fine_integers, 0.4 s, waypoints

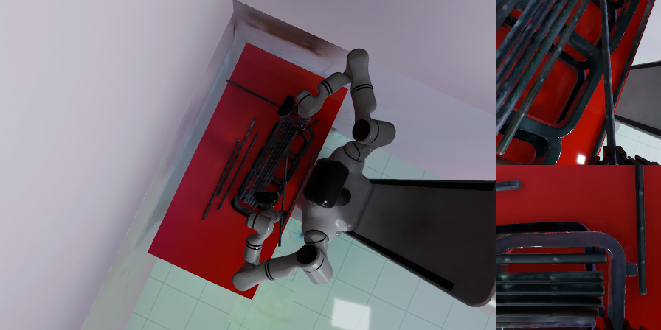R 159 -257 65, -20 3 -98, -10 -99 0, 14. L 95 152 113, -34 -14 -93, -85 -39 36, 11. Camera 302 68 1326, 2 -4 -100, -91 -42 0
15868,-25703,6479,-31058,1607,3177,1400,9491,15191,11341,23716,-15266,-3091,1061

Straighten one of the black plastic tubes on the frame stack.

15855,-25722,6479,-31071,1613,3185,0,8982,16050,11484,23616,-15122,-3184,0
